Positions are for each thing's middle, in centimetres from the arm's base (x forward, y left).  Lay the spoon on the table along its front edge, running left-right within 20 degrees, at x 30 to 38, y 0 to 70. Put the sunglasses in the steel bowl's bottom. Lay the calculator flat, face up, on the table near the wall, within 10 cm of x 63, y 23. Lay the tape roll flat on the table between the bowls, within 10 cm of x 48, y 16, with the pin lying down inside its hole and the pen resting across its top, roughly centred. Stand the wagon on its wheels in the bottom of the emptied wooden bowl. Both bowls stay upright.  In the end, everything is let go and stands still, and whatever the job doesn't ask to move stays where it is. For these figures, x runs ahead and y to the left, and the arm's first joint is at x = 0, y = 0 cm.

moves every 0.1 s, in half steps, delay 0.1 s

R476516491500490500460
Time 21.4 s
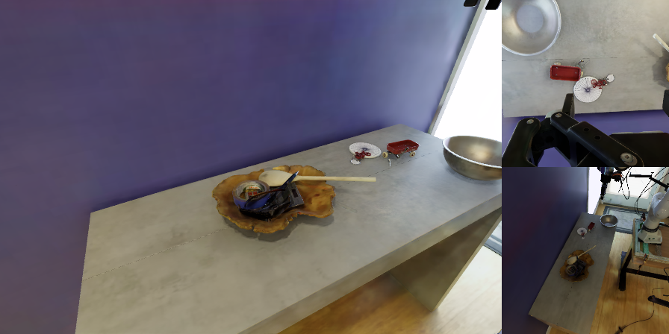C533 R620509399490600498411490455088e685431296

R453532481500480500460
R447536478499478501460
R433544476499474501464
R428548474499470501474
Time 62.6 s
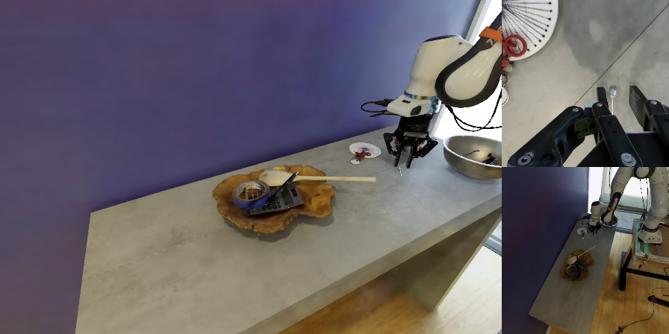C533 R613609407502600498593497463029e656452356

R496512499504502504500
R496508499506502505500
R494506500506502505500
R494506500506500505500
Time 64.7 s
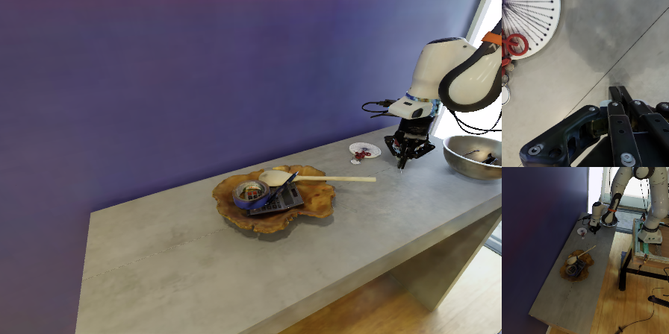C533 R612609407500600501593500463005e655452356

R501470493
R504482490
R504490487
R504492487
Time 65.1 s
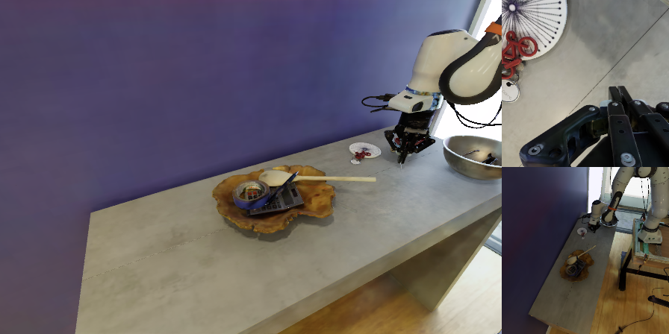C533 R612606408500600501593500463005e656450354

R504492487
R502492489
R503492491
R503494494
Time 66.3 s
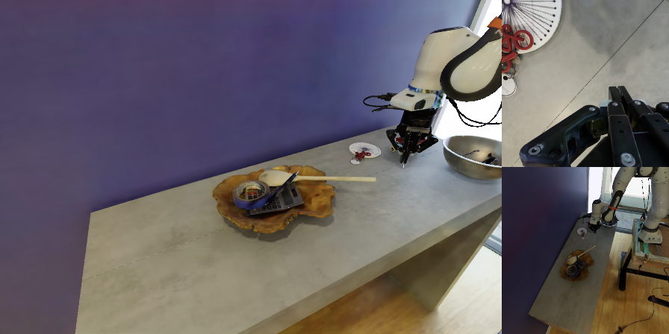C533 R612605406500600499592500461005e657449353

R412506454501550499495
R429506467501540499495
R438506478504538498495
R449506488504536498495
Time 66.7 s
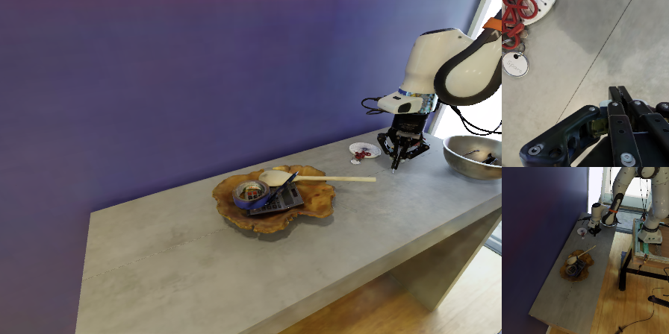C533 R601605398499600498583500445005e652449350

R452508493504536498495
R456508495503530500495
R460516499501526499495
R468522503501522499495
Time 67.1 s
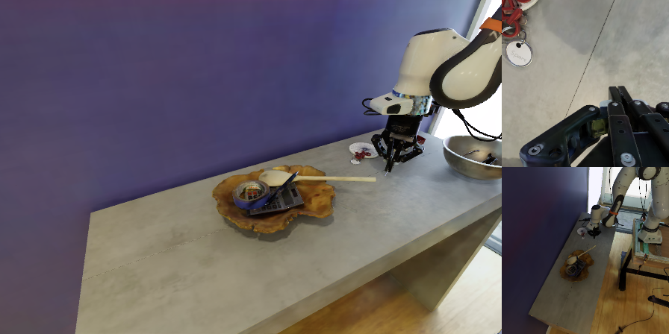C533 R595604394499600499575500434005e649449348

R473528505503518497495
R475530507503516497495
R479528508501512499495
R481528512503510500495
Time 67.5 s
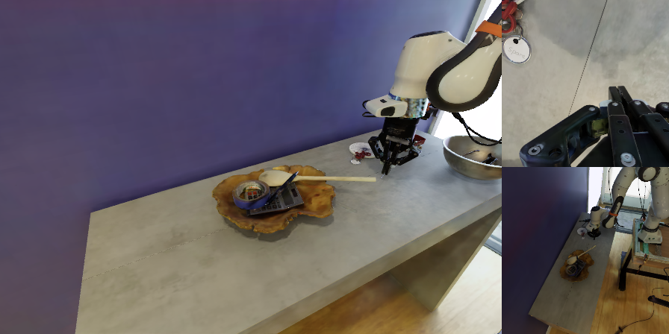C533 R593606393500600499571499430005e647450348

R486530515503508500495
R486534515503508500495
R485530516504508501495
R484526515504506501495
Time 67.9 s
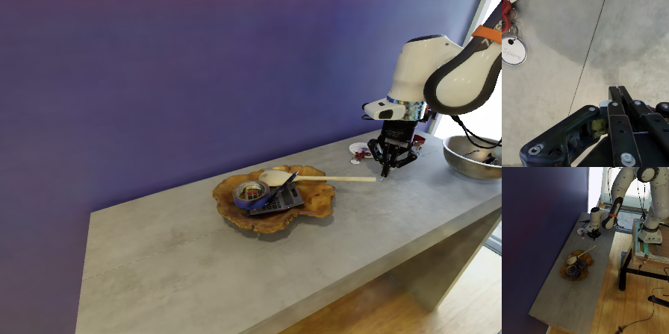C533 R593607393500600498570498429005e646451349

R482522516504506501495
R482518516506506503495
R482516516506506503495
R482516516506506503495
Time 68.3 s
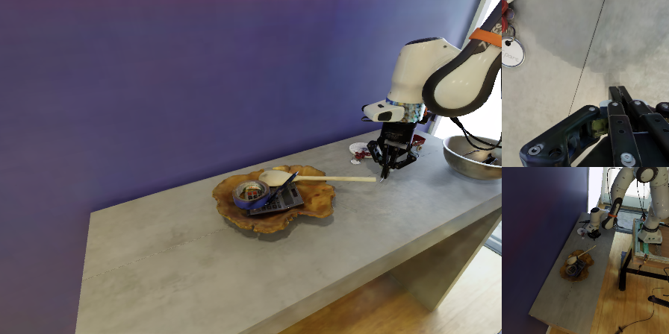C533 R593608393500600498570498428005e645452350

R485516513504504501495
R489514509503502500520
R495510506503502500520
R499504504501500499520
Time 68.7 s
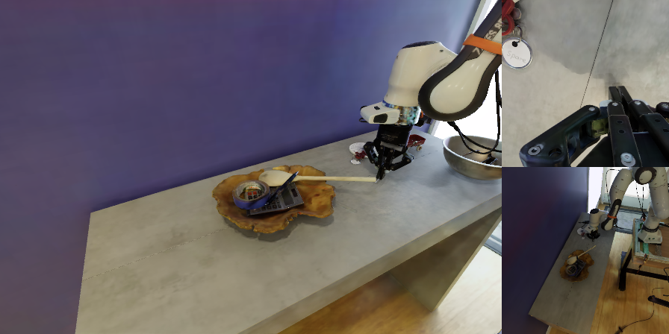C533 R591610394500600499568500427010e643454350

R503498503501500499510
R504496501
R503494500
R504496498
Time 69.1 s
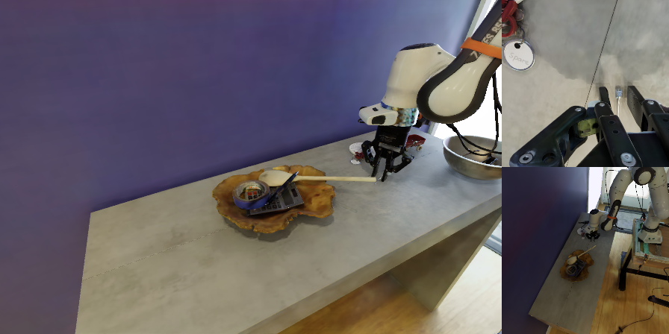C533 R591611395500600500568500426025e643454351

R503496497
R503496497
R503496497
R503496497
R503496497
R503496497
R503496497
R503496497
R503496497
R504498496
R504498496
R504498496
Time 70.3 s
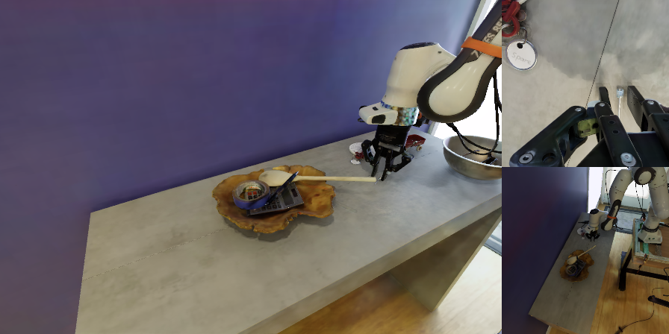C533 R591611395500600500568500426025e643454351

R504498496
hold
hold
hold
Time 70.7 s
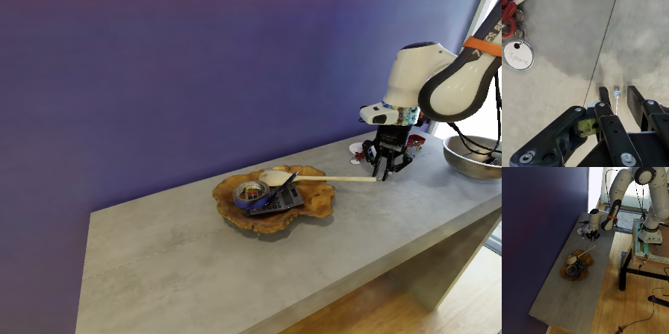C533 R591610395500600500568500426025e643454350

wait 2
R499468501
R499436501
R497394500
R497362497
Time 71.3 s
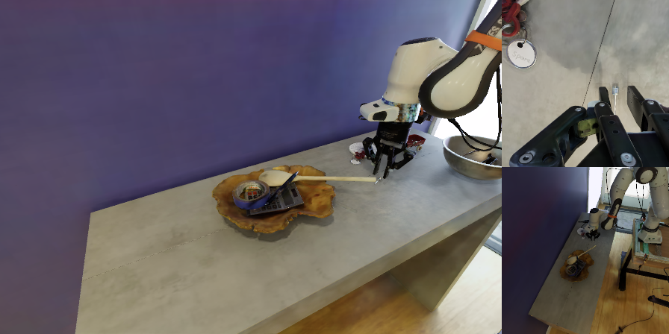C533 R591607395501600500568499427025e645451348

R470364483500506503521
R442376468499512504521
R418420456497516503519
R405460453497518503509
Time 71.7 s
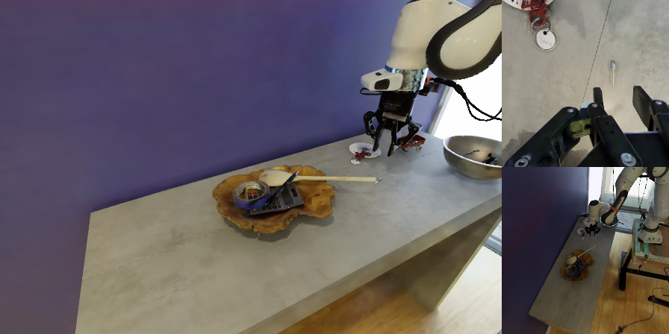C533 R587587394501600501566500425041e651443339

R397490459497520503500
R393504466494520503500
R390510472494520503500
R387514475496520502500
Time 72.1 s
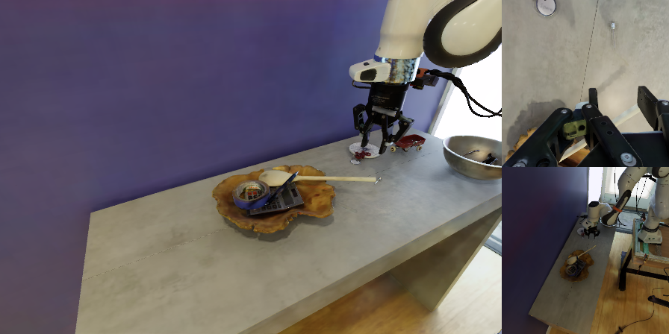C533 R575582386501600502559501419046e649442335

R386516476496520502500
R383518476496518502500
R385518477496518502500
R383518479497518500500
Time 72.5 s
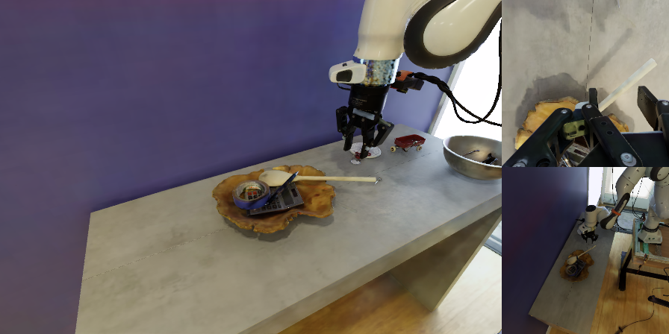C533 R561581381500600501551501414046e643445335

R383518479497518500500
R383518479497518500500
R383520479497518500500
R385520480500518500500
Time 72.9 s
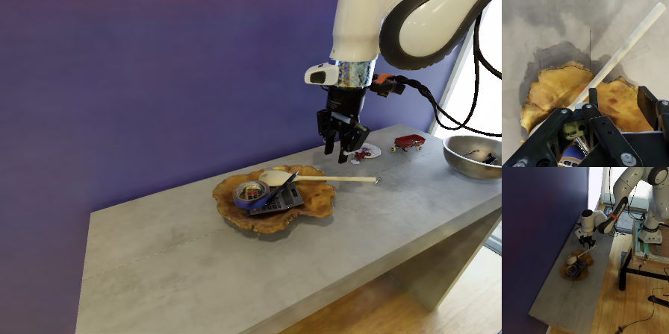C533 R547581375500600500543500410046e637449336

R385522480500516500500
R385522480500516500500
R386522482499518499500
R386524482499518499500
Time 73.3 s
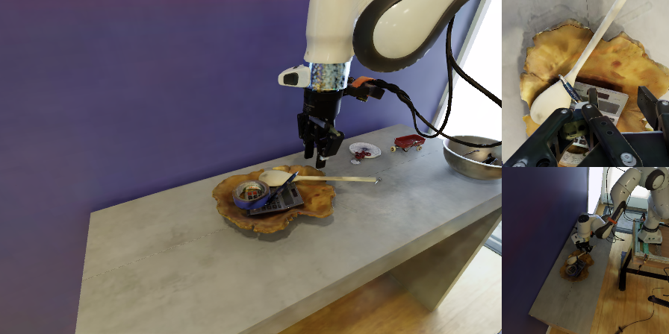C533 R533580370500600500535500406046e630454336

R385524483499518499500
R383526482500518500500
R385526480501516499500
R387534480501516499500
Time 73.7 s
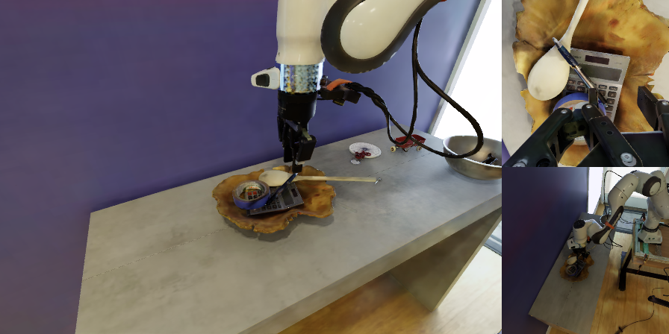C533 R519579365500600499526500404046e622461335

R395538484501514499500
R405542488500514500500
R418542495500512500500
R435540500500508500500
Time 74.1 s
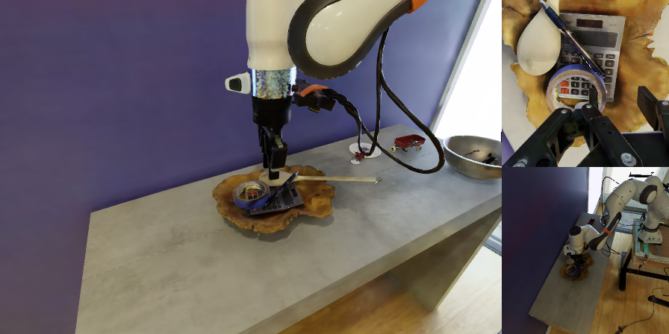C533 R507580361500600500519500402046e615469333

R451544503
R463548504
R472550504
R475550504501502499500
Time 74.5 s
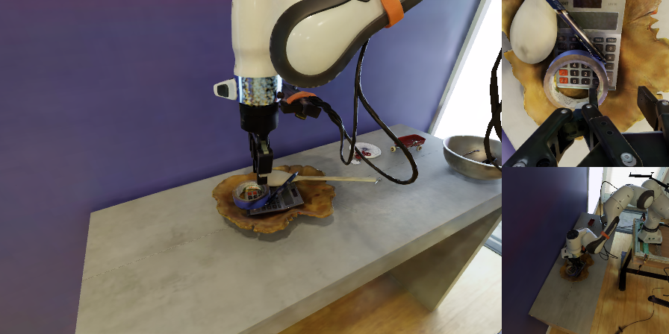C533 R502583360500600499516499401046e611475333

R477548504
R479546502
R479544502
R482540502
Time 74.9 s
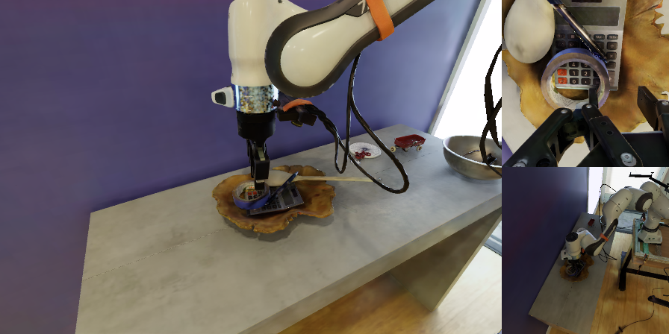C533 R500586360500600499515499401046e610478333

R483534503
R487530505
R487528505
R487526505
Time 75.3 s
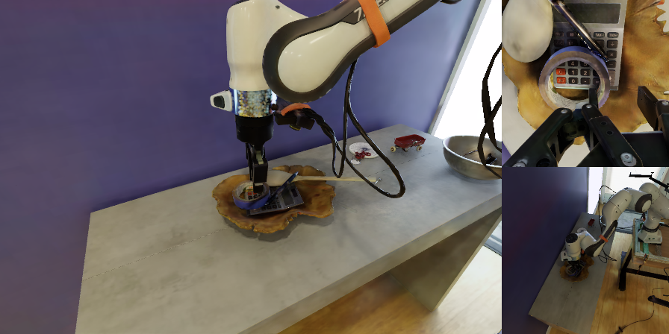C533 R500588360500600499515499401046e609480333

R487526505
R489524503
R493518502
R496510502
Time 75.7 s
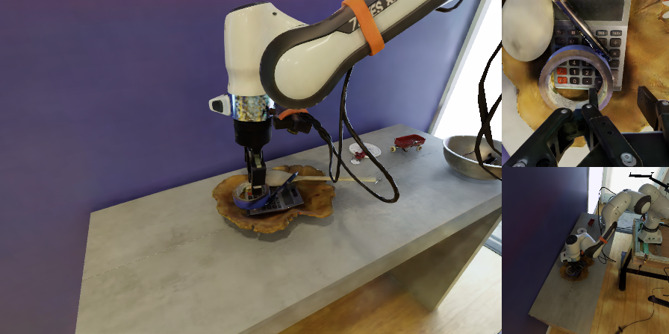C533 R499590360500600500515500401046e608482333

hold
R499496501
R501494501
R503496500
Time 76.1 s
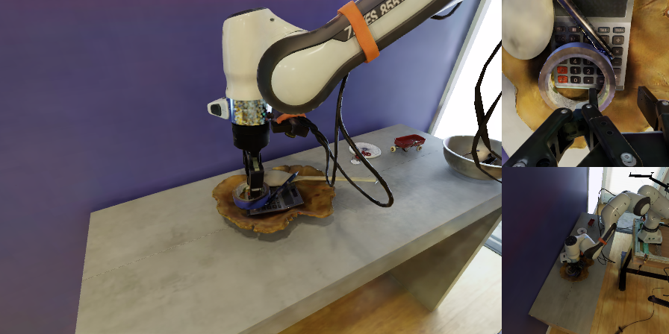C533 R498591360500600500515500401046e607484333

R504498498
R504498498
R504498498
R504498498
R504498498
R504498498
R501520499
R500540500
R500548500
R497552500
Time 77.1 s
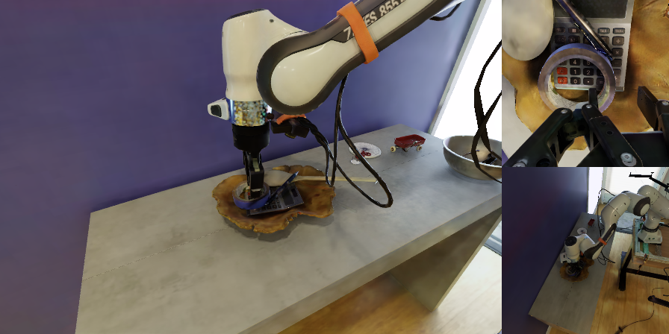C533 R498593360501600500515500401046e607484333

R492546503
R487540505
R483536506502500507500
R480536506502500507500
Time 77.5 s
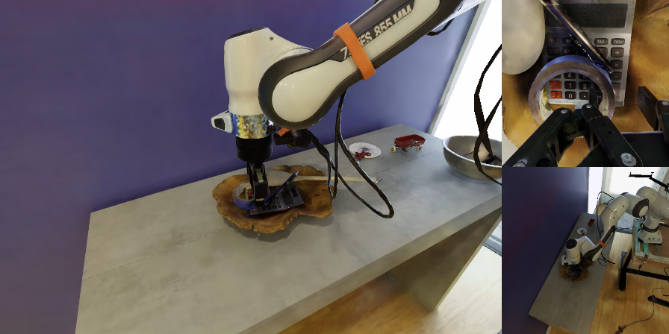C533 R501599360503600499515498401046e606487333

R480528506502500507500
R480520506502500507500
R478514507502500507500
R476510508502500507500
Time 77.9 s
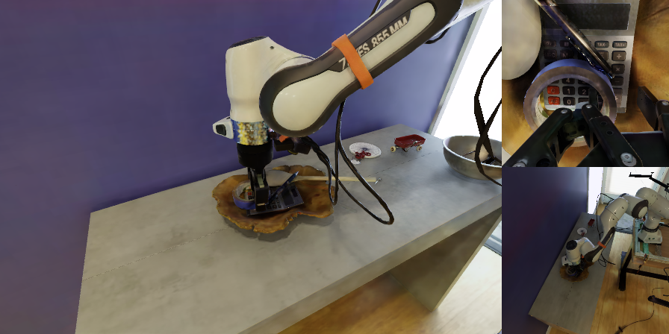C533 R501602359504600499515498401046e606488333

R478508507502500507460
R478510507502500507460
R482510505502500507460
R487510505502500504467
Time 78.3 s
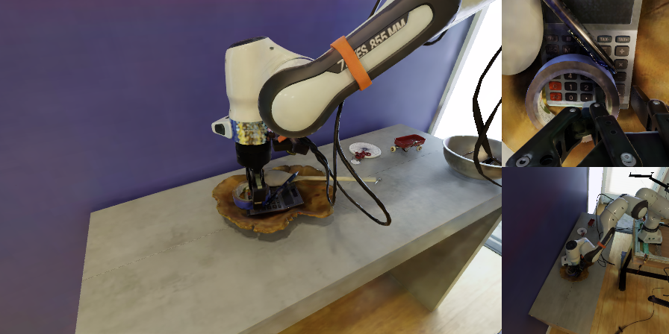C533 R499602360502600499515499401028e605489334

R493506502501500501477
R499502501500498500486
R500478500500498500487
R503454500500500500487
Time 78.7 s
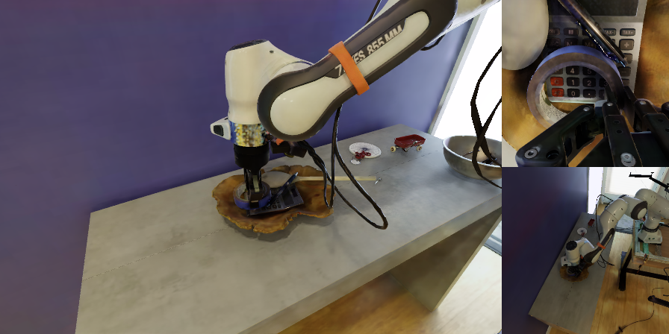C533 R498603360500600499515499401013e605490334

R503438500501500499487
R507426498
R513438495
R520454494500500494490
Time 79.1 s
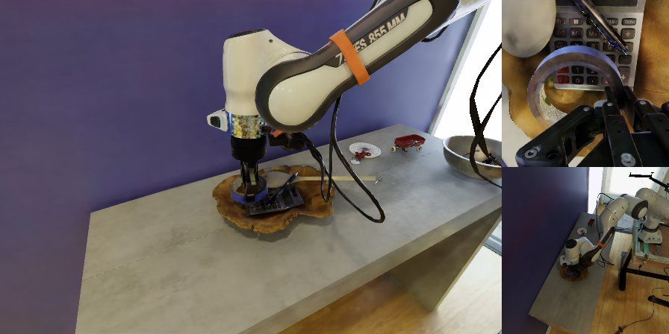C533 R495597361498600500515501401013e605489333

R524472492498500493490
R527482492498500493490
R528486493497500492490
R527484492498500493490
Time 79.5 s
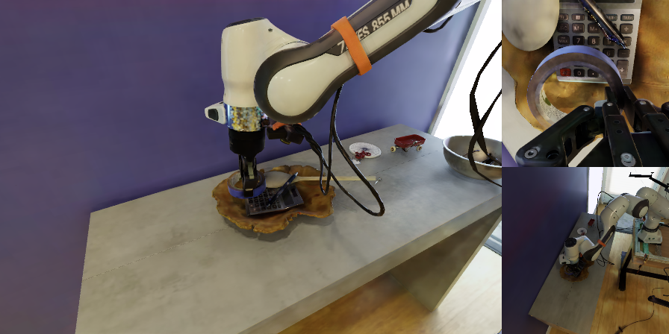C533 R495595361497600501515501401013e606487333

R524484492497500494490
R518486495
R515490495
R508496497
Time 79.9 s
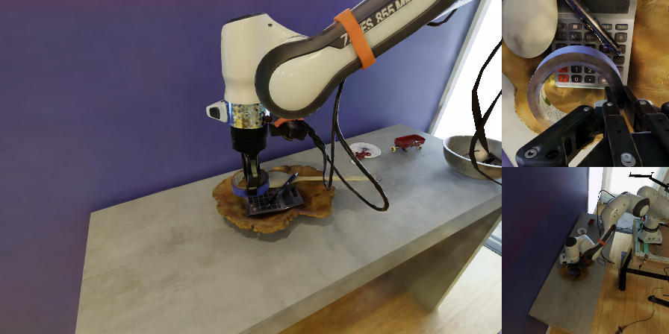C533 R497593361500600500515500401013e606485333

R504500498
hold
R496504499
R494502497
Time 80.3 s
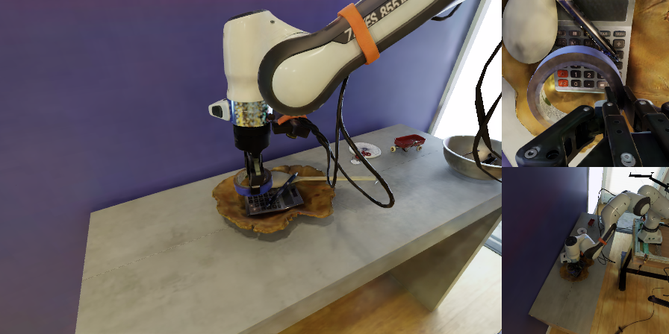C533 R499592361501600500515500401013e607484333

R493502496
R493502499
R493502499
R494502500
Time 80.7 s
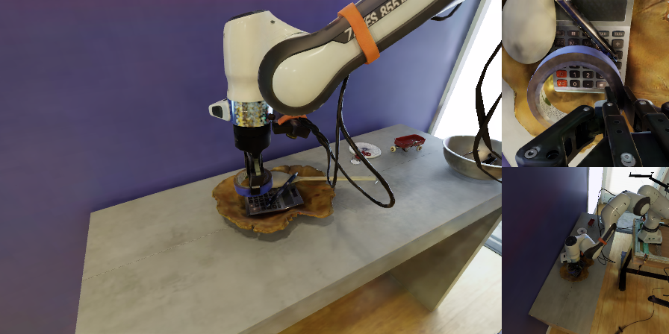C533 R499592360501600500515500401013e607483333

R494502500
R494502500
R506470503
R517438508
R547436514
R578444515
R605460516500498500490
R590476509
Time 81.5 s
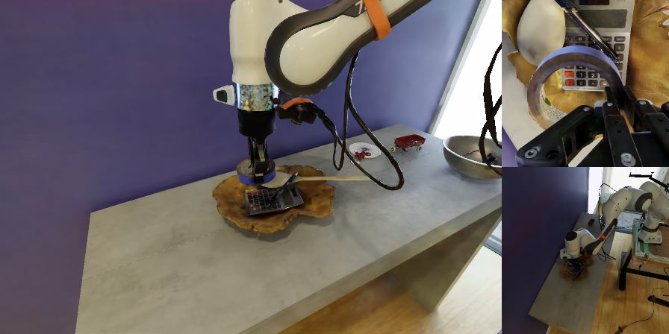C533 R502585363500600500514500401013e611477334

R595488506
R598492506500498503490
R606494509
R589492507
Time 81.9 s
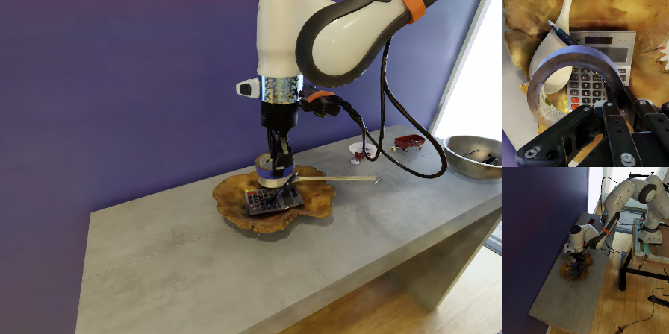C533 R514584366500600500514500401013e618467335

R592488509499498504490
R594486508500496506490
R602488510500496506490
R584488507
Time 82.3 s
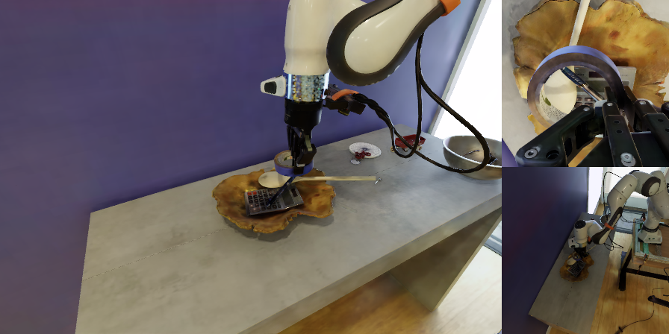C533 R526584369499600499514499401013e624459336

R587488507
R588486508500498506490
R597488511499498507490
R580486508500498506490
